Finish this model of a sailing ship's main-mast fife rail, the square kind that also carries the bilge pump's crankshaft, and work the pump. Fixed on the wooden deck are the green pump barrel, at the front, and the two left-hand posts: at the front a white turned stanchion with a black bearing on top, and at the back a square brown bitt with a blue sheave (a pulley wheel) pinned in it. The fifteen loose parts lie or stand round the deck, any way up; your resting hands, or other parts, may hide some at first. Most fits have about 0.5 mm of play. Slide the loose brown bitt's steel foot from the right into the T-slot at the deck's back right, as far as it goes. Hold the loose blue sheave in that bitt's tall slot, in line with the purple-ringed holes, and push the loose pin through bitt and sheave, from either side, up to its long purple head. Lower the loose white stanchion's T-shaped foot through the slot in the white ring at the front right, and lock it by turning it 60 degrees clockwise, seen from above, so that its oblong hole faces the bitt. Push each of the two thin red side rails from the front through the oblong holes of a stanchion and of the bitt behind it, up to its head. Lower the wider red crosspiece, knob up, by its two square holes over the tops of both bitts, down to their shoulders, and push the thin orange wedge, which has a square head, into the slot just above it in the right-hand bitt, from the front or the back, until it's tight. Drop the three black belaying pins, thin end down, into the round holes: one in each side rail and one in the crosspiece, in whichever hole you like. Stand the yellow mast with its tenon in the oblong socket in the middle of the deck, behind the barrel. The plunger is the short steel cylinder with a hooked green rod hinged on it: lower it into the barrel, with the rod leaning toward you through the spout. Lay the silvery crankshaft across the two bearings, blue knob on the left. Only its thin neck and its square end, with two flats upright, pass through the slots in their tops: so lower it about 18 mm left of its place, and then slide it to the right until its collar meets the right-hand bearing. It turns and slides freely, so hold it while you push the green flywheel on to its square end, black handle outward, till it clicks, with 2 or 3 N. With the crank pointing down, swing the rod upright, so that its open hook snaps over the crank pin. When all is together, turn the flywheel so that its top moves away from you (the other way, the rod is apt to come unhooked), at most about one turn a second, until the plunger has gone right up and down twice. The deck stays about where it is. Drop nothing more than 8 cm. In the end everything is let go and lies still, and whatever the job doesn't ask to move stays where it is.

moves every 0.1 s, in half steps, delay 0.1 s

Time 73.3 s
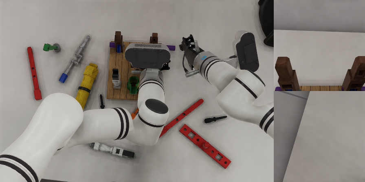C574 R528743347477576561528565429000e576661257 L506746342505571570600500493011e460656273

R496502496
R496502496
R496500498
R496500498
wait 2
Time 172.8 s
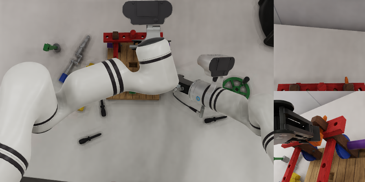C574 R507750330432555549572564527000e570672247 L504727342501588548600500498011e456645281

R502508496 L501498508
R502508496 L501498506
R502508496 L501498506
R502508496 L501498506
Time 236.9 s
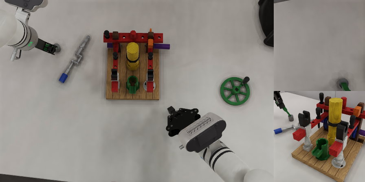C574 R517742303456561566583500555000e595667226 L437738343510597523593499463022e409648275

hold
L500498502500500500479
L500500500500500500479
L500500500500500500489
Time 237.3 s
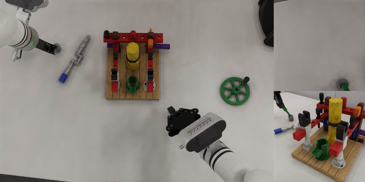C574 R517742303456561566583500555000e595667226 L437738343510597523593499463010e410648275

L500500500500500500492
L500500500500500500492
L500500500500500500492
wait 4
L500488500
L500478500
L508458499
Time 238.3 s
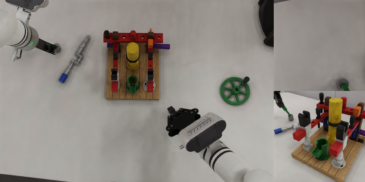C574 R517742303456561566583500555000e595667226 L437737343510597523593499463009e409648275

L520444496
L547430491502494500492
L568422480500490502492
L586422472500494502492
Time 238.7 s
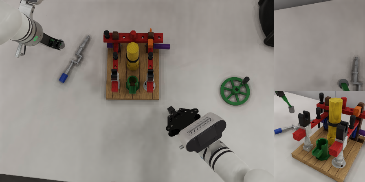C574 R517742303456561566583500555000e595667226 L444725341510597524594499467010e408644277

L589426470500492502492
L594438461500490502492
L604446456502490502492
L609460450500490502492
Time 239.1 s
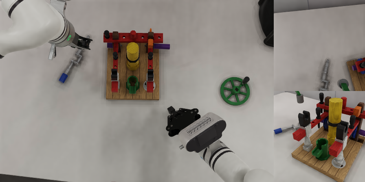C574 R517742303456561566583500555000e595667226 L463711333507597524597499476010e417639282

L609468448500490502492e589502520
L605482444500488500492e592510512
L602496440500488500492
L575520450500490502492
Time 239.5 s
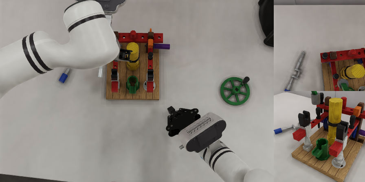C574 R517742303456561566583500555000e595667226 L485706323504597525599499488010e433639286

L552538458500490502492
L517560472500488502492
L502570480500490500492
L493562489500494500492
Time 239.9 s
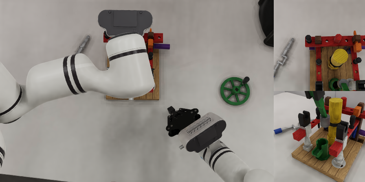C574 R517742303456561566583500555000e595667226 L493715315501597526600500496010e442644285

L499546494
L500524498
L500508500
hold
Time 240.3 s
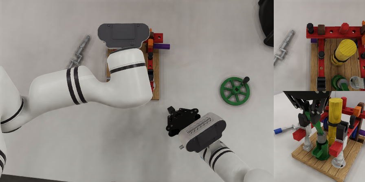C574 R517742303456561566583500555000e595667226 L493723314501597526600500498010e441649283

hold
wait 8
L500504500
L500506500
L500510500
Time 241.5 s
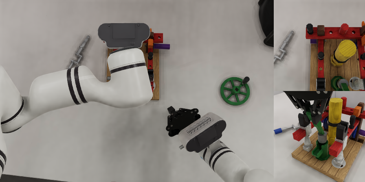C574 R517742303456561566583500555000e595667226 L493723314501597526600500498010e442649282

L498512500
L498512498
L500512498
L500508500
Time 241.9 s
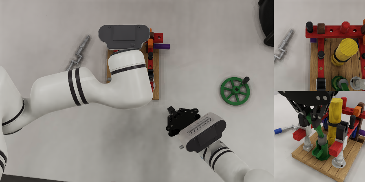C574 R517742303456561566583500555000e595667226 L493725314501597526600500497010e442650282

hold
hold
hold
L500510500
L500518500
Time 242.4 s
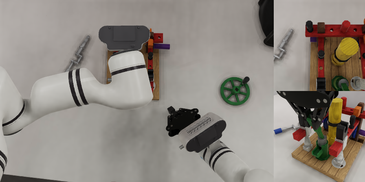C574 R517742303456561566583500555000e595667226 L493726314501597526600500498010e442650282

L500522500
L500522500
L500522500
L500520500
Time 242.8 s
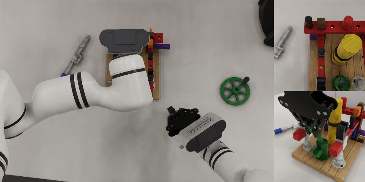C574 R517742303456561566583500555000e595667226 L493730314501597526600500498010e442652281

L500514500
L500510500
L500512500
L500512500
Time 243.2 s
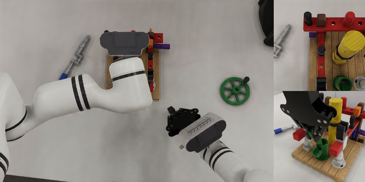C574 R517742303456561566583500555000e595667226 L493733314501597526600500498010e442653280

L500508500
L500508500
L500510500e496494504
L500506500e496492504
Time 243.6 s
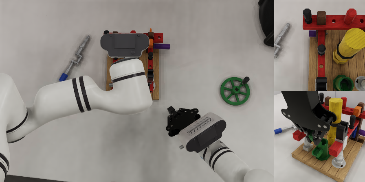C574 R517742303456561566583500555000e595667226 L493735314501597526600500498010e442654280

hold
hold
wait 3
L500500500500500500514
L500500500500500500510
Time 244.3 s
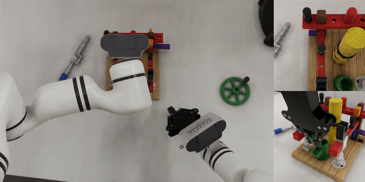C574 R517742303456561566583500555000e595667226 L493736314501597526600500498010e442653280

L500500500500500500507
hold
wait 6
L500484496
L499470494
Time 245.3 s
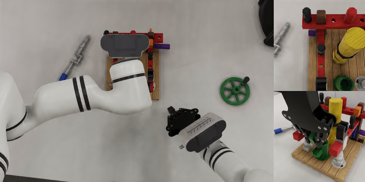C574 R517742303456561566583500555000e595667226 L493735314501597526600500498019e442653280

L500454496
L495444494
L474440499498508500500
L450442503496516502500
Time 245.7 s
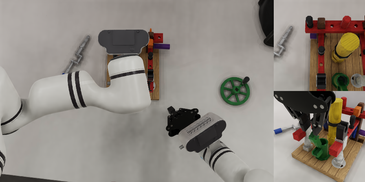C574 R517742303456561566583500555000e595667226 L492725313502597525600499496019e439649282

L413460512496518502511
L393478514496522502511
L377502516494520503508
L377516516496520500500
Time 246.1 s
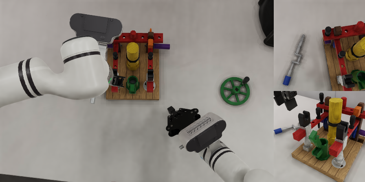C574 R517742303456561566583500555000e595667226 L475718314504598522598501478029e423645282

L377530514496518500500
L381538511496518500500
L396552509496518498500
L408564508496516498500
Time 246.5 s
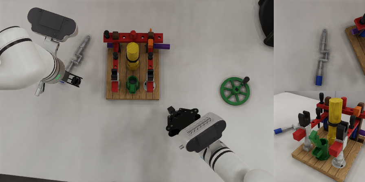C574 R517742303456561566583500555000e595667226 L452725317507598518592501461030e403644274

L438560503496512500500
L462550500498508500500
L488526501
L496510498
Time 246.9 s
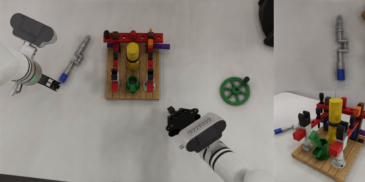C574 R517742303456561566583500555000e595667226 L440735318508598516588500453030e397646268

hold
hold
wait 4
L510520515
L517540530
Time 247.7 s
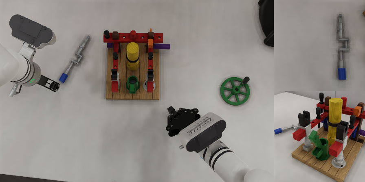C574 R517742303456561566583500555000e595667226 L440737319508598516589500454030e398647268

L526546533
L525540527
L521534522
L514518515
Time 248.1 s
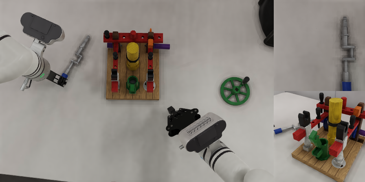C574 R517742303456561566583500555000e595667226 L443746324508598515589500454030e405651271

L509516507
L505520506
L502520504
L504514504
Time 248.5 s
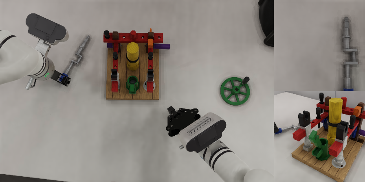C574 R517742303456561566583500555000e595667226 L444750326509598515589499454030e408653271

L502512504
L502512504
L502512504
L504510502
